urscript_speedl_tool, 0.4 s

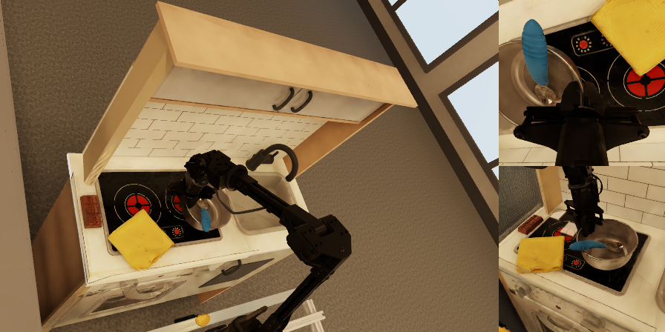R 320 722 476, 18 98 2, -98 18 -13, 6. Camera 790, 45 67 59, 83 -56 0

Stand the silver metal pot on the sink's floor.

speedl(in_tool([0.000, 0.000, -0.002, 0.00, 0.00, 0.00]), a=5)
rq_move(255)
